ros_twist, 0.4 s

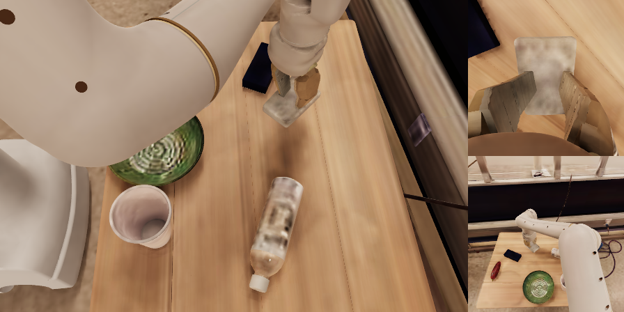R 685 61 103, 0 0 -100, 67 -74 0, 55. Camera 535 -360 685, 4 45 -89, 100 -8 0

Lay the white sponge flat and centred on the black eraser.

twist: {linear: {x: -0.065, y: 0.253, z: -0.028}, angular: {x: 0.00, y: 0.00, z: 0.76}}
gripper: {position: 0.014}
